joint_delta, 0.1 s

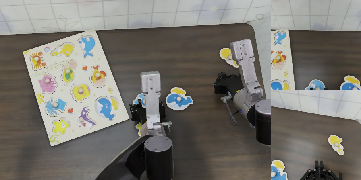R joints 7 39 -20 -106 57 48 -26, 494 -240 61, 70 11 -71, 16 -99 0, 2. L joints -18 0 53 -89 -57 30 71, 443 -29 35, 71 2 -71, 3 -100 0, 25. Camera 163 23 978, 32 -3 -95, -8 -100 0

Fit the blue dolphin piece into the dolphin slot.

R500500500500500500500499 L488497499531503488479501
